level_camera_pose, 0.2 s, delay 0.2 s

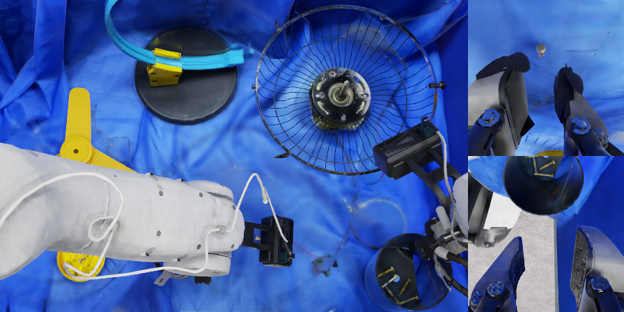R 249 768 113, 0 100 0, 89 -1 46, 35. L -40 984 119, 1 100 0, -5 0 -100, 16. Camera 1022, 0 96 27, 100 0 0
R562692278500600500589499546035 L490746280501600500495500400016

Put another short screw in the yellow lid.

R562692278500600501589499546035 L492752279500600500495500400016
